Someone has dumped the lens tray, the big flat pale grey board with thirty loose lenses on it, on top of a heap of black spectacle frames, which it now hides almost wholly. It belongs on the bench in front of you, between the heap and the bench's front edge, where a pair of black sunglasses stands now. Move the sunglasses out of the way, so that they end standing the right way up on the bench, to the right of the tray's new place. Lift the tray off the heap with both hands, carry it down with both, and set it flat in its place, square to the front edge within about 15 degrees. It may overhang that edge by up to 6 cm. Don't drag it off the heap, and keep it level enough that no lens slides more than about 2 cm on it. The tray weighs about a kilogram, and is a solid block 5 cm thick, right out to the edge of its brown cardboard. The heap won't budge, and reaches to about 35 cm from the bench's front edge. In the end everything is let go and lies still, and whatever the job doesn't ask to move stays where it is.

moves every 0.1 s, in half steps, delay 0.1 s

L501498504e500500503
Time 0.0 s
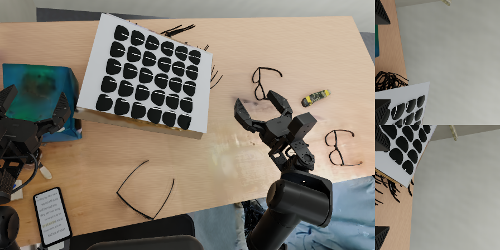C568 R580662339466529589594503534108e582686214 L440660329509526596600499491108e437691202

L503492514503504500500e497500509
L506484528508508500500e495500517
L509476542513510501500e492500526
L515470554514514503500e489498537
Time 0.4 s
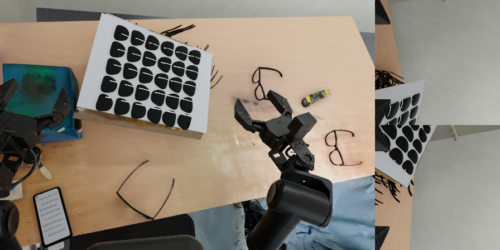C568 R580662339466529589594503534108e582686214 L441657333512521597599499487108e436691205

L518462562517516505500e487496548
L521458568520520508500e485494553
L529458567523524511500e484490557
L532458567523526514500e483488561
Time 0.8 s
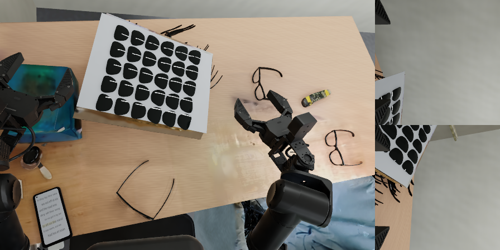C568 R580662339466529589594503534108e582686214 L445648345525508596596507474108e433690215

L539464566520528519500e481482568
L543468562520530525500e479478571
L548478554520532531500e479474571
L547492546519532535500e480468570
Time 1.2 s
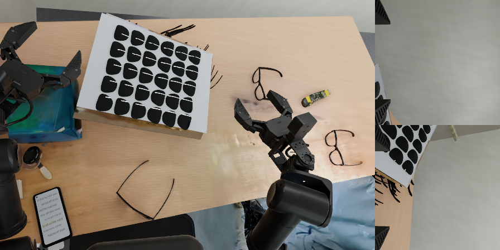C568 R580662339466529589594503534108e582686214 L454640357545499589586527457108e429686228

L546506539515534539500e478464568
L543522530512534542500e478460568
L534534525509534545500e478456565
L526550517504534548500e478454563
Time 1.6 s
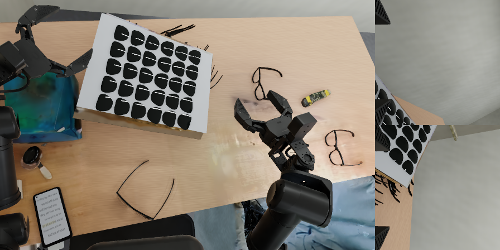C568 R580662339466529589594503534108e582686214 L464642363566506575560555442108e425679241

L511558511501532548500e478452557
L499564504499528547500e480452550
L486568497497526547500e482454544
L474568492495526545500e484454540
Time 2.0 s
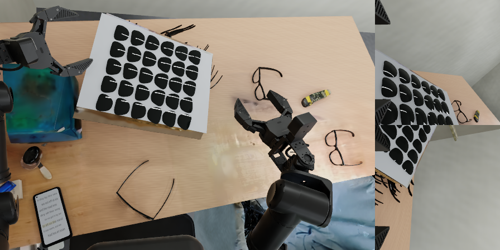C568 R580662339466529589594503534108e582686214 L466655364575532558522571433108e421669252

L467562491495522543500e485456536
L460556489492518537500e486462529
L462546488492516531500e489466523
L463536489495512526500e492472517
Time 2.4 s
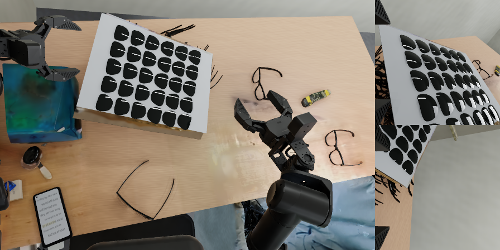C568 R580662339466529589594503534108e582686214 L460668361570556544490569429108e418661259

L473526491496508518500e493482510
L483516495497504511500e496490504
L491508497e499496501
L497502500
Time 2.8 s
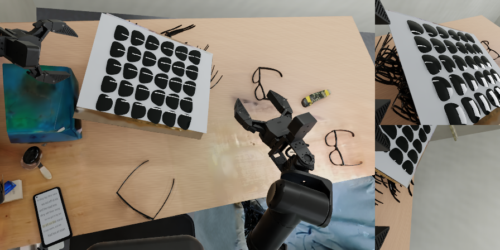C568 R580662339466529589594503534108e582686214 L455673359566564539478566428108e417657261

hold
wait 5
R476510485499496499495
R451520470496490499495
R440526461494488497495
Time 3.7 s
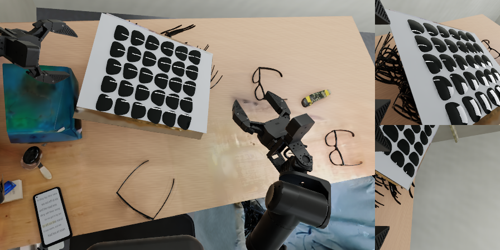C568 R577663337465530589593503536107e582686212 L455673359565565539478566428108e417657262

R440528459494488497492e512492447
R441528457494490497494e517488445
R446530456494490497495
R444528454494488497492
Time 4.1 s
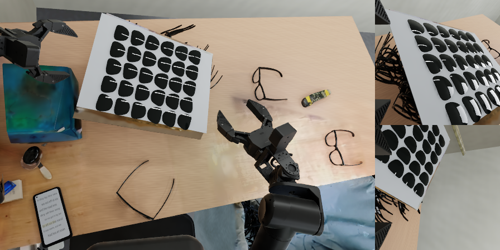C568 R565668329459534584590502543099e583685202 L455673359565565539478566428108e417657262

R446528456493488499494
R447526454494488497495e523478447
R448526453494488497492e530472443
R450532448494488497494
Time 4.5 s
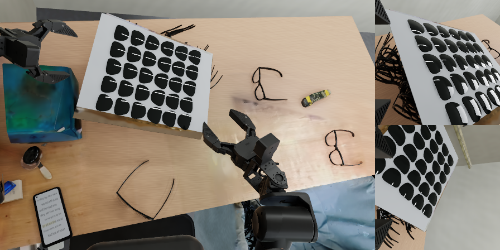C568 R554673320452537579586503550092e585682193 L455673359565565539478566428108e417657262

R448530450494488497495
R450530448493488499493
R451526447494488497494e537462453
R451528447494490497495e547456454
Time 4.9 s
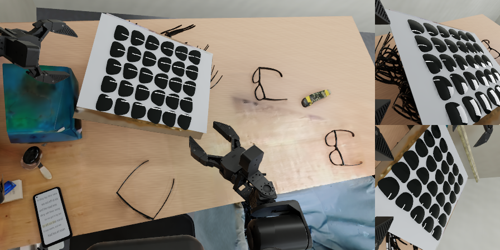C568 R544679310447541574582504557085e588677183 L455673359565565539478566428108e417657262

R450532443493488496492
R450532443493488499494
R451528444494488497500
R452530443493488499493e536460474
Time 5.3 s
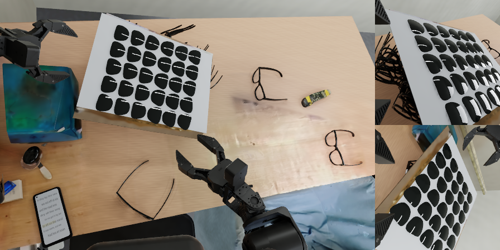C568 R535684300442545568578504563078e595669175 L455673359565565539478566428108e417657262

R452526443493488499494e538460478
R454530441494488497495
R452526443496488499492
R452530440493486499494
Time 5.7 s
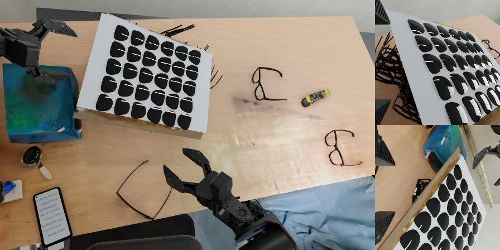C568 R526689289438548562573505569072e601662171 L455673359565565539478566428108e417657262

R454530441493488499495
R454528441493488499493
R454528439493488499494
R455528443494488497495
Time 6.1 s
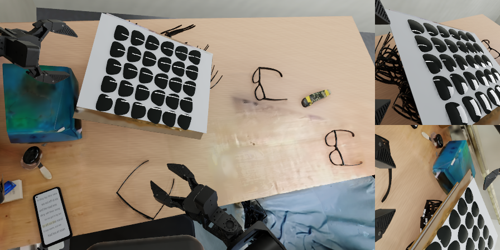C568 R517695278434551555567507574064e605657170 L455673359565565539478566428108e417657262

R455528440493488499492e526488514
R455526440493488499494
R459526444494488497495
R473518465496492499500
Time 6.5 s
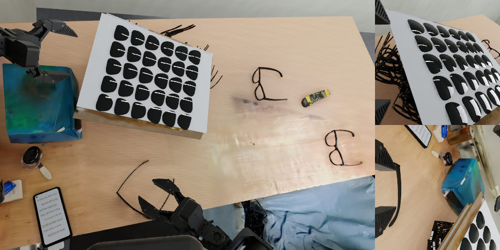C568 R508700267431554548561509579057e610655171 L455673359565565539478566428108e417657262

R478514471497494500494
R480514472499494499494
R480514472496494499495
R484510479
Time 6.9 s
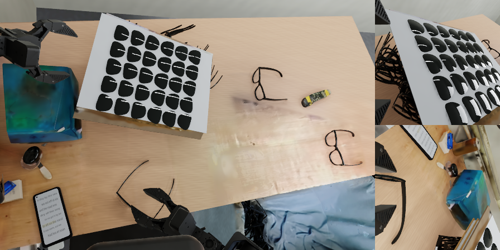C568 R503703260429556543557510582052e611655173 L455673359565565539478566428108e417657262

R487508485
R488506486499496499500
R490506487
R491504489
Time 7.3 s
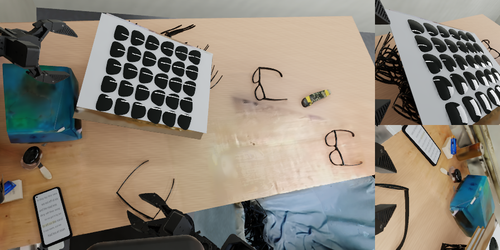C568 R501705257429557541556511582051e611656173 L455673359565565539478566428108e417657262

R491506489499498501500
R493506487
R494502492
R499502496
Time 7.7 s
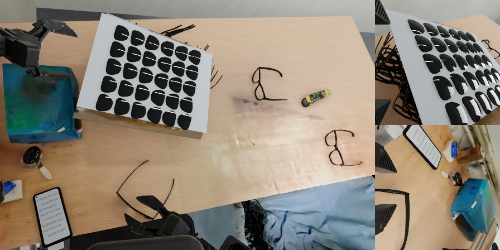C568 R499705255428557540555511583051e611656174 L455673359565565539478566428108e417657262

hold
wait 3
R499520501
R499534501
R500536500
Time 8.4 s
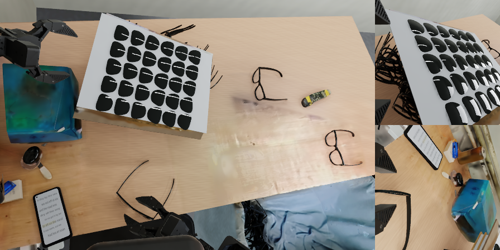C568 R499708255428557540555511583051e611656174 L455673359565565539478566428108e417657262

R499528501
R497522500
R497518500
R497516500
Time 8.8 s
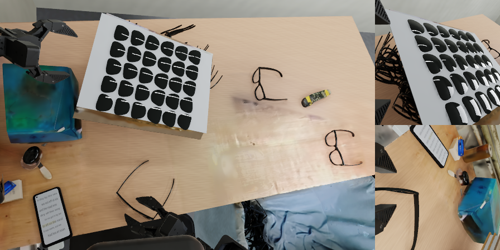C568 R499714255428557540555511583051e610657174 L455673359565565539478566428108e417657262

R497514500
R497514500500502500500
R497514500
R499508499
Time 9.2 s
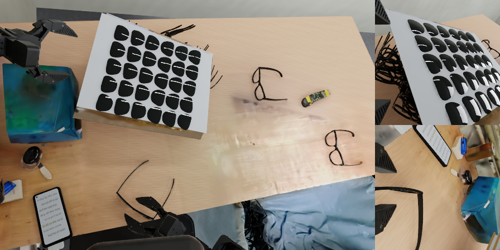C568 R499717255428557540555511583051e609657174 L455673359565565539478566428108e417657262

hold
hold
hold
hold
R499500501500500500460
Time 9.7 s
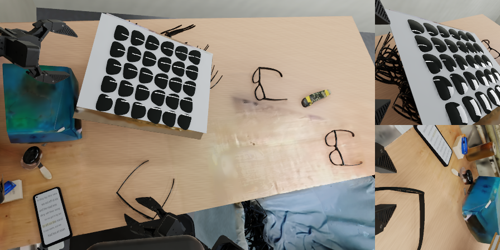C568 R499717255428557540555511583051e609658174 L455673359565565539478566428108e417657262

R499500501500500500460
R500500500500500500460
R499502499500500500476
R500502500500500500490
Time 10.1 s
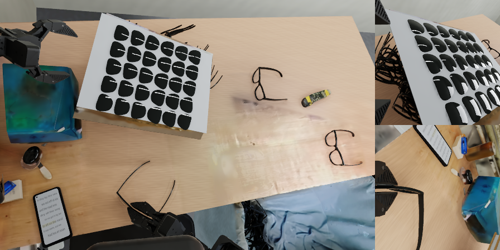C568 R499717255428557541555511582010e609658174 L455673359565565539478566428108e417657262

R500502500500500500492
R501500499500500500492
R501502499499500499492
R514486500
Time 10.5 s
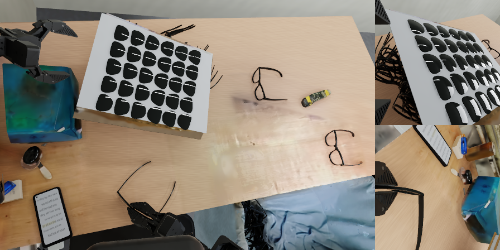C568 R499717255428557541555511582009e609657174 L455673359565565539478566428108e417657262

R528468500
R548464508501502501492
R564474512
R571480513501504499492
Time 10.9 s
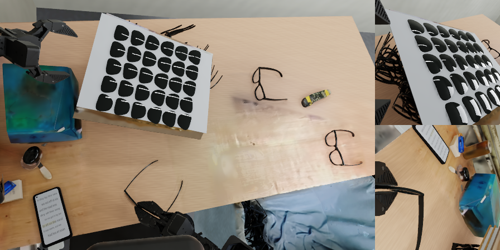C568 R506712256428557541556512582009e613651173 L455673359565565539478566428108e417657262

R571482516501508499492
R571486516500510500492
R572490517499510499492
R574494519500510497492
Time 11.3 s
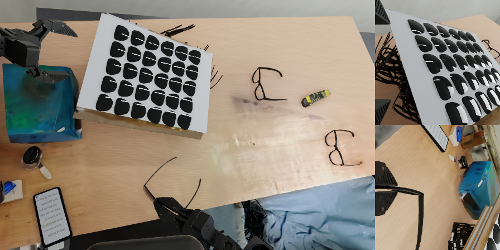C568 R520709259431556545561512579009e618639169 L455673359565565539478566428108e417657262

R572494520501510499492
R575496520500510500492
R545498513499506499492
R544498515500506497492
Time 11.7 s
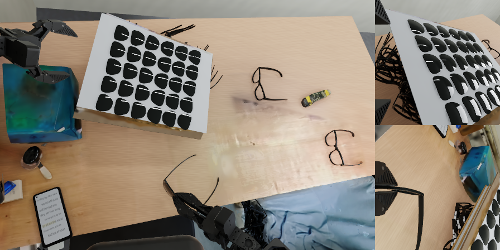C568 R534708263434557549566512575009e617631164 L455673359565565539478566428108e417657262

R555494520500508500492
R571496524501512499492
R573498526501512499492
R571500524500510500492
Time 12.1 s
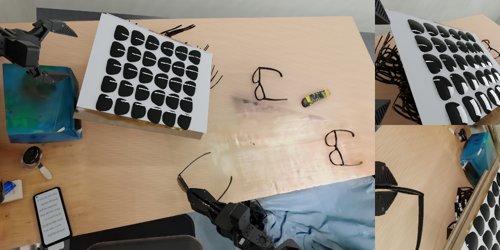C568 R545708267437557553570512570009e615628161 L455673359565565539478566428108e417657262

R571500527501510499492
R541498518501506499492
R540498519501506499492
R554498525501508501492
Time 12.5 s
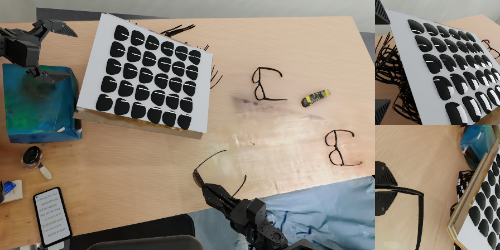C568 R557708271441557557574511566009e614628160 L455673359565565539478566428108e417657262

R568502530503510500492
R541500521
R539500523500506500492
R551500530500508500492
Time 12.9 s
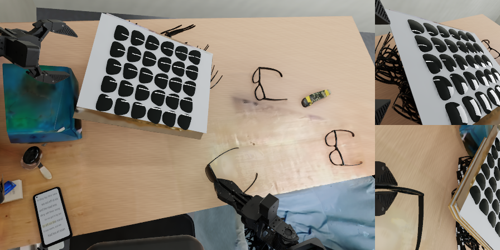C568 R568709276444557560578511562009e614629160 L455673359565565539478566428108e417657262

R566504536501508499492
R561508537501506499492
R560510541501506499492
R557508544500506500492e510534524
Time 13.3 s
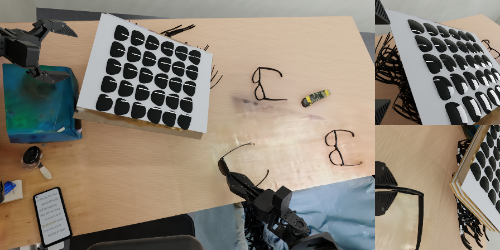C568 R580711282448557563581511557009e615633163 L455673359565565539478566428108e417657262

R550512546e513538532
R540512547
R529510542
R520510534
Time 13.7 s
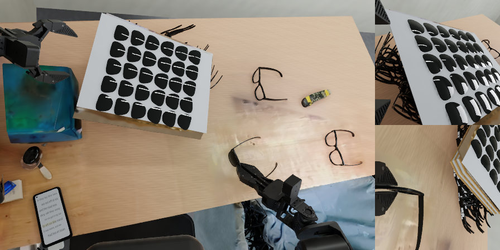C568 R590713291449558564583511555009e618639169 L455673359565565539478566428108e417657262

R515508525
R507506521
R502506518
R499506516
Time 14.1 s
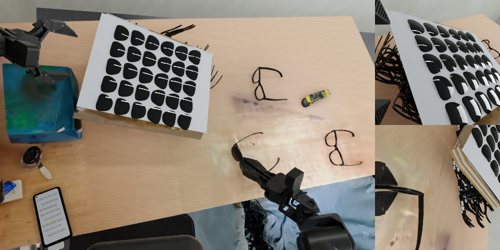C568 R593715296449557564583511555009e620642174 L455673359565565539478566428108e417657262

R499506513
R499506513
R500506514
R499504513
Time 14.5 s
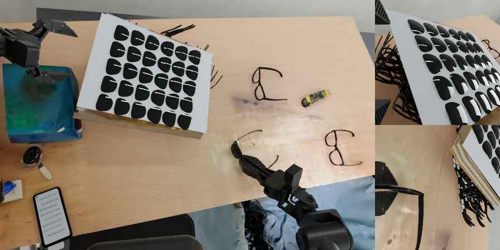C568 R594717299449557564583511555009e621643176 L455673359565565539478566428108e417657262

R497502509
hold
hold
hold
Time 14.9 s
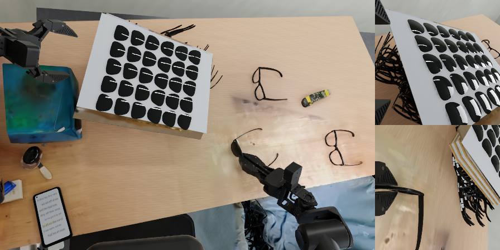C568 R594717300449557564583511555009e622644177 L455673359565565539478566428108e417657262

hold
R499500499500498500534 L500500500500500500470
R499500499500498500534 L500500500500500500470
R500500500500500500529 L500500500500500500474
R499498501501500501512 L500500500500500500485
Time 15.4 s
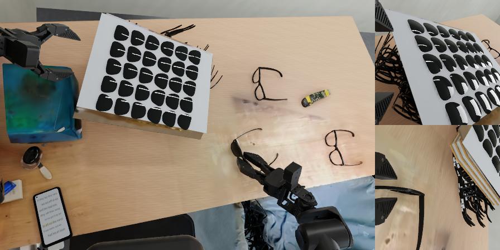C568 R594717300449557564582511556034e622644178 L455673359565565539478566428087e417657262

hold
hold
hold
hold
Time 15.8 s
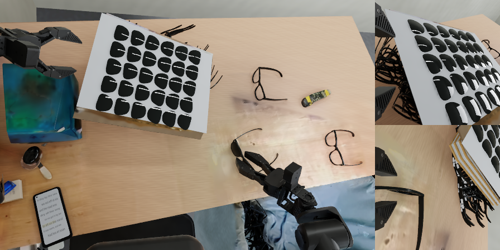C568 R593717300449557564582512556041e622644177 L455673359565565539478566428078e417657262

R500470500500500500511 L500506500500500500470
R500440500500500500511 L500512500500500500470
R500430500501500499509 L499514501500500500476
R500436514501496496479 L499522501500498500460
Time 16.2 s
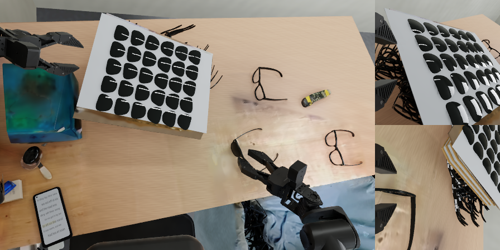C568 R593710300448557564582512556050e623641177 L455674360565565539478566428054e417657261

R499440530501494493477 L499526504499498501467e487498493
R495442537503494491481 L499528501499500501476e486496495
R496462524503496494493 L494520500499500501491
R496476524501496496477e509508520 L497514500499500501485
